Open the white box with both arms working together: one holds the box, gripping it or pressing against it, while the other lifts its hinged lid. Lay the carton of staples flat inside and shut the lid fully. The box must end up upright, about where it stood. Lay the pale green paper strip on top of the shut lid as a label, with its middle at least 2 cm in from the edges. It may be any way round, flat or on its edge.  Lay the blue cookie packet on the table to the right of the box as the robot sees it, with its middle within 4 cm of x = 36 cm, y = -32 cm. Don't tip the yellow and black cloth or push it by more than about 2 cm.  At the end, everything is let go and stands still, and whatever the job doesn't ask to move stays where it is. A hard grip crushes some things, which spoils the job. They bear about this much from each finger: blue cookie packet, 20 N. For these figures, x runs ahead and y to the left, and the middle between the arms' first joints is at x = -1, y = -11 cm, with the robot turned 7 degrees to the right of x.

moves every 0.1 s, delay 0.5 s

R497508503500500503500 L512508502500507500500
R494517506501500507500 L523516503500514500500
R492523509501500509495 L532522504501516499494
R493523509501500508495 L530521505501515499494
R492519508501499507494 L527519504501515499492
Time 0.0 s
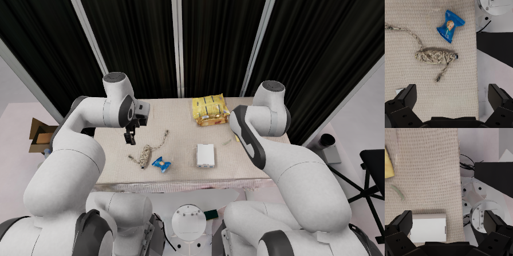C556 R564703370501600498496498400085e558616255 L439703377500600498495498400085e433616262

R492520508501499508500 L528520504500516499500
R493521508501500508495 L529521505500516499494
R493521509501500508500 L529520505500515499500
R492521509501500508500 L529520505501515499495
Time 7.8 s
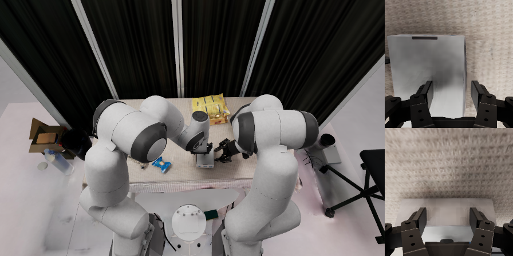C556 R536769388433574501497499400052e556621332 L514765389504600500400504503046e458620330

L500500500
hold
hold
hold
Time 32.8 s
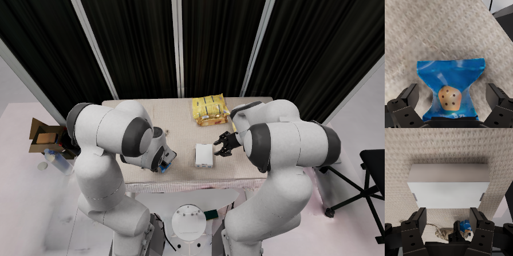C556 R536750389433574503496500400052e561613314 L461776376499600500439500421080e447616328

R529478495
R524482495
R530478495 L500485500
R537473495 L500471500
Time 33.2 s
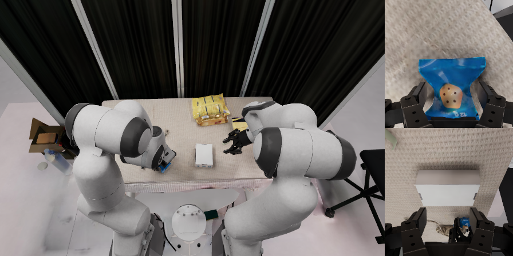C556 R546744388433574503496500400052e564611308 L461776376500600500439500421061e446615327

R546467494 L500460499
R545467493 L499463498
R541470494 L499467499
R542470495 L499466499
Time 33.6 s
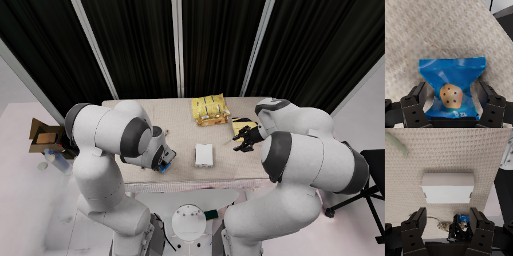C556 R557736388433574503496500400052e567610302 L461775376500600500439500421061e446615325

R533477495 L499479500
R521487496 L499494499
R510495497 L499505499
R509494498 L500503501
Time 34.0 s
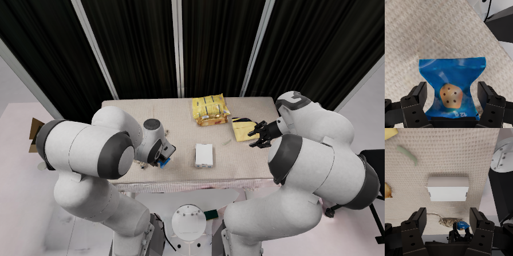C556 R577722387433574503496500400052e570610297 L461759376501600500439500421061e438609308

R510492497
R508494497
R506497497
R506497497
